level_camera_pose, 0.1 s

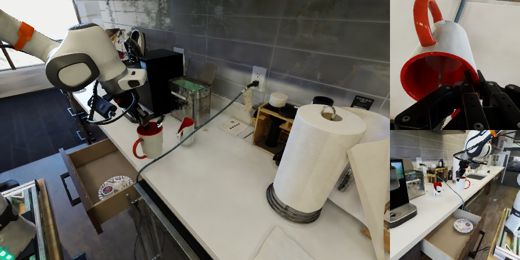R -183 367 582, 25 95 18, -69 5 72, 11. Camera 749, 0 55 84, 100 0 0
R454592395525595518431505572011

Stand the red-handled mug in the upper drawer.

R443593397527595517434506575000
